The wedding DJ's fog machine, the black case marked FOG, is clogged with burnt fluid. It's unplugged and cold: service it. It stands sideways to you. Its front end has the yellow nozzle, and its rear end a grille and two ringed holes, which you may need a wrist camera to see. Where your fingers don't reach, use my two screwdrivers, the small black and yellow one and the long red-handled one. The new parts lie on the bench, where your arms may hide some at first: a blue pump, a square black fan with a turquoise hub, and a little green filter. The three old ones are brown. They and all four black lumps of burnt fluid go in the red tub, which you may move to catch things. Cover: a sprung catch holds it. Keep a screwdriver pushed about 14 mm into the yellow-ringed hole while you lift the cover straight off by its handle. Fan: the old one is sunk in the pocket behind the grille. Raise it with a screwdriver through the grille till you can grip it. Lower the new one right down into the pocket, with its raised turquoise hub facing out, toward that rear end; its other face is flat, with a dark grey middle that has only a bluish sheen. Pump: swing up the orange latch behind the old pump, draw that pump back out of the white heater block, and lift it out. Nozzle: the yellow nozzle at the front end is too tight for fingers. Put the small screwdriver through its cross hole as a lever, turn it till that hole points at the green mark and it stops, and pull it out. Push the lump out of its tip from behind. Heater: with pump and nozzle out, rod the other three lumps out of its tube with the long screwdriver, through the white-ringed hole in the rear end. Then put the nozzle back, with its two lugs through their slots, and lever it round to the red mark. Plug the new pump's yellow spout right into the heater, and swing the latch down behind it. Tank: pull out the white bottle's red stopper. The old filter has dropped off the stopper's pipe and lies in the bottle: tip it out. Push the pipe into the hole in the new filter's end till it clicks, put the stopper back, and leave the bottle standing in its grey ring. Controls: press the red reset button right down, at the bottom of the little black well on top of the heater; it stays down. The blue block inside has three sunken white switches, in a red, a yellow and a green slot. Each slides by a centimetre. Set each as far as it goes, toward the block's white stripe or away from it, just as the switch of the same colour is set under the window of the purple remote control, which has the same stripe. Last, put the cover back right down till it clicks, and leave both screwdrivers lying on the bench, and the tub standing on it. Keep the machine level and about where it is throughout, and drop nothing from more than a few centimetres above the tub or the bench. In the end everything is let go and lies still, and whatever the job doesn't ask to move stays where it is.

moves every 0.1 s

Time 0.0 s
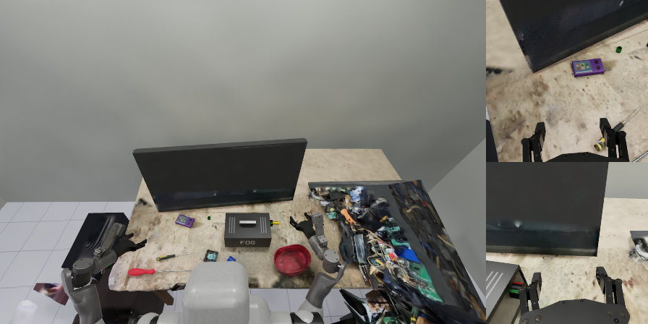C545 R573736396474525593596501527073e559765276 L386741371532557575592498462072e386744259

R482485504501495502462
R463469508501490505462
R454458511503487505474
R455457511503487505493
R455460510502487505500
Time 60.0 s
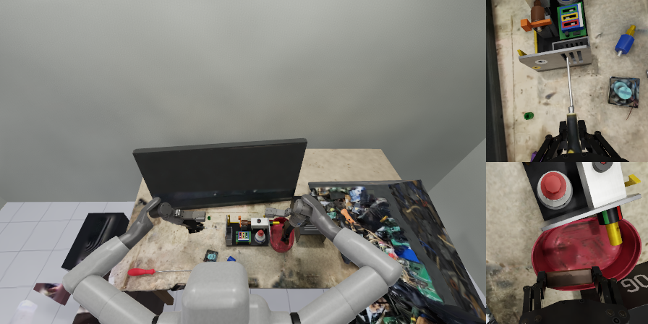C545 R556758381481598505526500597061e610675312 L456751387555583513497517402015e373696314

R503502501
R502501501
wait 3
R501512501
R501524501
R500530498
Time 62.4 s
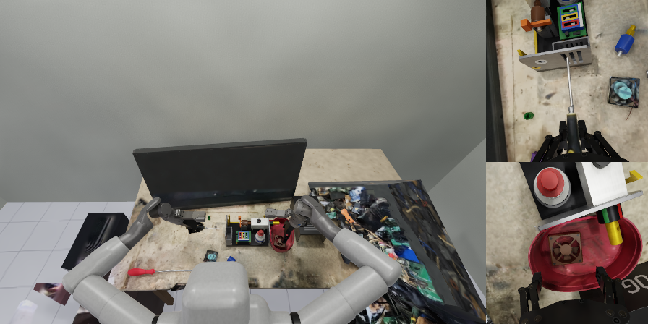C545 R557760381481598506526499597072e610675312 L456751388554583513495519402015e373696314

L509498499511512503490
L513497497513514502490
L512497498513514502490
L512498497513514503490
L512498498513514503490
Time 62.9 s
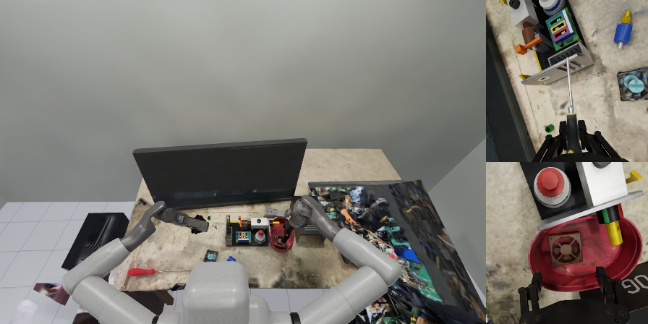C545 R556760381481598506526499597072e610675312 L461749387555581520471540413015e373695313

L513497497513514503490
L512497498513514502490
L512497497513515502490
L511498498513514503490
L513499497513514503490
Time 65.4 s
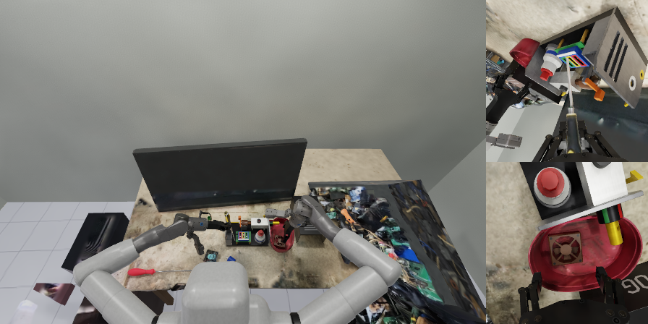C545 R556760381481598506526499597072e610675312 L492741385574562528439543566015e376697319

L513496498513513502490
L508498499507508502490
L507498499506507501490
L508497500509510501490
L509497499509509501490
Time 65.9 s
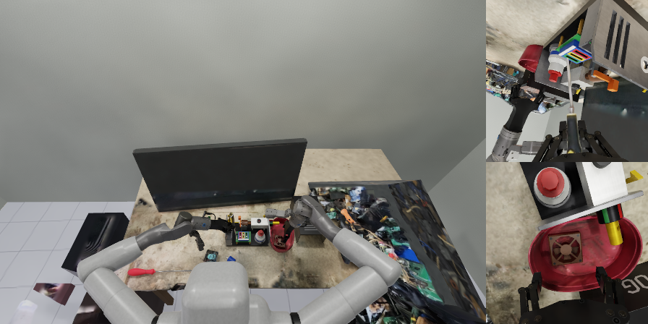C545 R556760381481598506526499597072e610675312 L496740384577559525451529582015e378697322

L508498500508507502490
L508498499508508502490
L508497499507508501490
L506498500506506500490
L506498500505505501490
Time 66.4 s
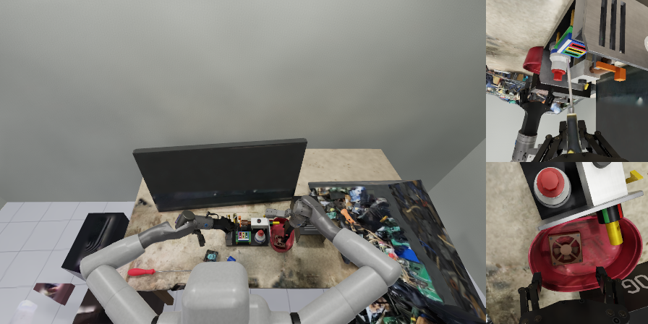C545 R556760381481598506526499597072e610675312 L499739384578558522461518590015e380697324

L505499500505505501490
L505498500505505501490
L505499500505505501490
L506498499505505501490
L504499499504504500490
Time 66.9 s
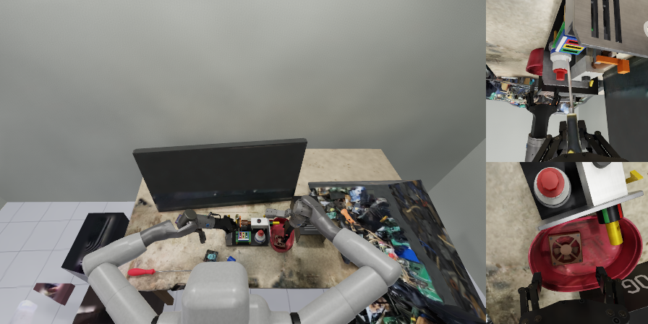C545 R556760381481598506526499597072e610675312 L501738384579558521468510594015e381696326

L504499500504505500490
L505499500504505501490
L505498500505505501490
L505498499505505501490
L505499500505505501490
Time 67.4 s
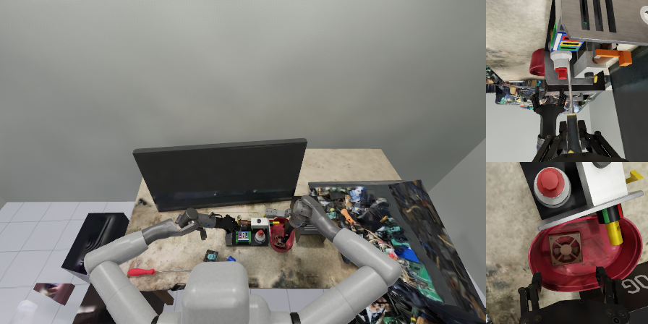C545 R556760381481598506526499597072e610675312 L503738384579558518476502597015e382695327

L505499500505505500490
L503499500502502500490
hold
hold
hold
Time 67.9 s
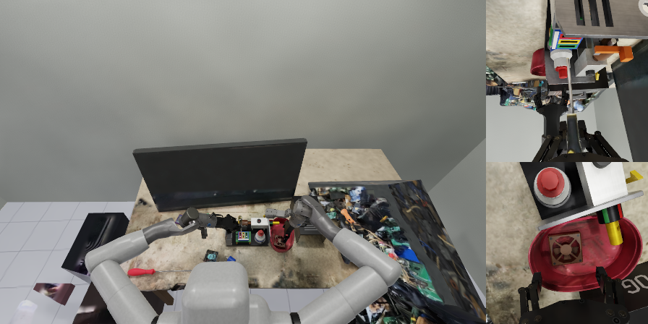C545 R556760381481598506526499597072e610675312 L504737383580558517480498598015e383695328

hold
L501503500
L500506500500500501490
L499508499500500502490
L499508499
L500507499499501502490
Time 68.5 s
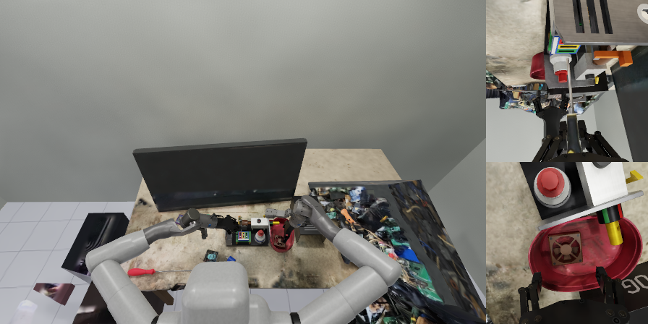C545 R556760381481598506526499597072e610675312 L504740383579559518480498598015e383695328

L500506499
L499505500
L499505500
L499506500499500501490
L499506500
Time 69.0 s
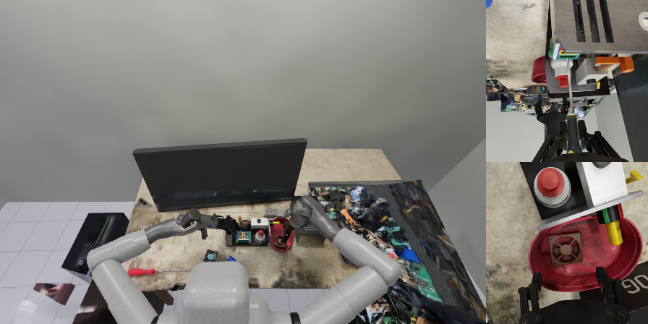C545 R556760381481598506526499597072e610675312 L504742384578560517480498598015e384695329

L500506499
L500506499
L500506499
L500505500
L500506500
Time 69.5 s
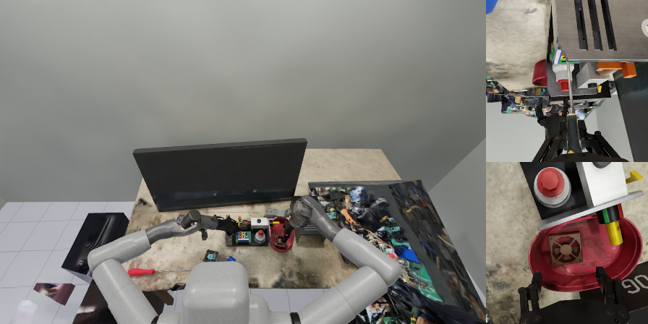C545 R556760381481598506526499597072e610675312 L504744383578561516480499598015e384695329

L500506500
L500504500
hold
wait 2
L499502500
L499502500
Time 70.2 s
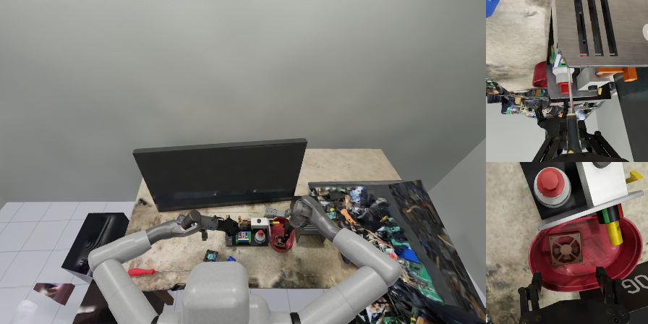C545 R556760381481598506526499597072e610675312 L504745383578561516481499598015e384696329

L499504500
L499505501
L499504499
L499501497
L500503497
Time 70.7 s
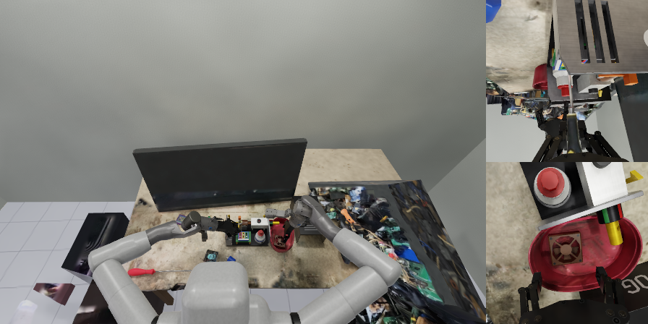C545 R556760381481598506526499597072e610675312 L503747383578561516480499598015e384696329

L500505499
L500504502
L500502505
L501500506
L500500506
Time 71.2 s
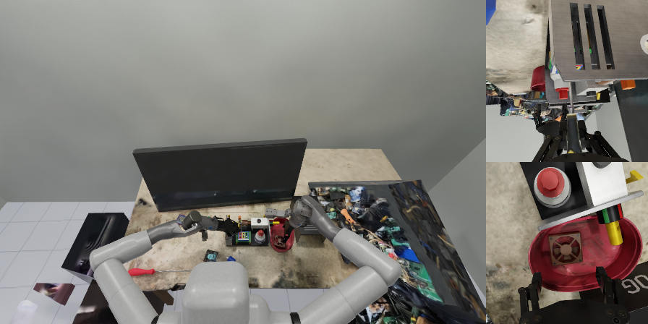C545 R556760381481598506526499597072e610675312 L503748385578561516480499598015e385697329

L500500506
L500499507
L500499504
L500499502
L499499500
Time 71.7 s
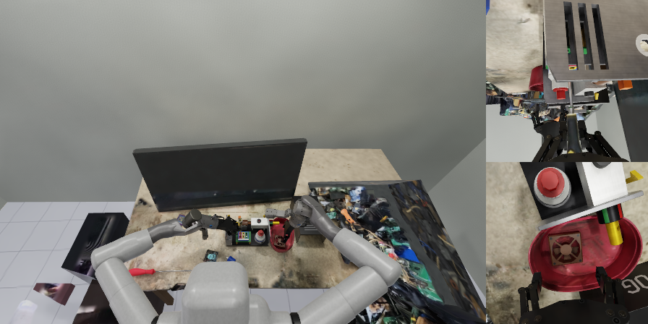C545 R556760381481598506526499597072e610675312 L503748386578561516481499598015e386696330

L499498498
L500493499
L500489499
L501487500
L503488501
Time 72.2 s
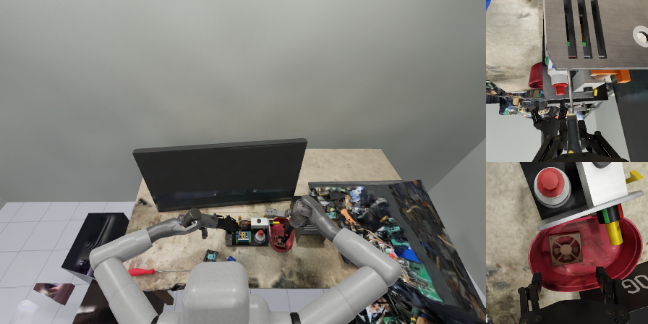C545 R556760381481598506526499597072e610675312 L503745386578561516480499598015e385695330

L504492502
L505495502
L505497502
L505497502
L504497502
